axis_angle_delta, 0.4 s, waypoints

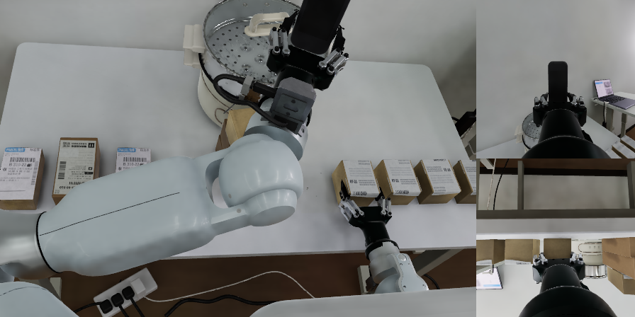R 489 -274 47, 99 -1 -13, 1 100 0, 71. L 521 -45 479, 90 -43 0, -43 -90 0, 62. Camera 8 202 915, 52 -19 -83, -11 -98 16

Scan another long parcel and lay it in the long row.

right position: -0.5 0.1 -1.3; rotation: 0.15 0.85 0.50 0.6; gripper: 6.9
left gripper: 2.1
